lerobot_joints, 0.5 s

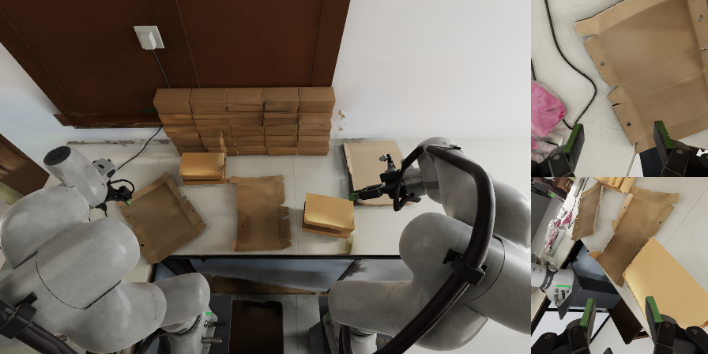R joints -6 -11 -28 -145 44 97 -84, 365 -293 249, 6 85 -53, 57 -46 -68, 59. L joints 16 -14 23 -147 6 139 20, 353 565 195, 8 3 -100, 29 -96 -1, 79. Camera -110 -6 1099, 55 2 -84, 1 -100 -2
{"right_j1.pos": -5.5, "right_j2.pos": -11.1, "right_j3.pos": -27.9, "right_j4.pos": -145.1, "right_j5.pos": 44.5, "right_j6.pos": 97.4, "right_j7.pos": -84.2, "right_grip.pos": 65, "left_j1.pos": 16.3, "left_j2.pos": -14.0, "left_j3.pos": 23.3, "left_j4.pos": -146.8, "left_j5.pos": 6.4, "left_j6.pos": 138.9, "left_j7.pos": 19.8, "left_grip.pos": 87}

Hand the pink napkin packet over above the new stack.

{"right_j1.pos": -4.2, "right_j2.pos": -13.0, "right_j3.pos": -23.9, "right_j4.pos": -150.3, "right_j5.pos": 54.5, "right_j6.pos": 99.5, "right_j7.pos": -59.2, "right_grip.pos": 73, "left_j1.pos": 25.3, "left_j2.pos": 11.9, "left_j3.pos": 31.8, "left_j4.pos": -121.2, "left_j5.pos": -7.0, "left_j6.pos": 127.9, "left_j7.pos": 12.9, "left_grip.pos": 94}
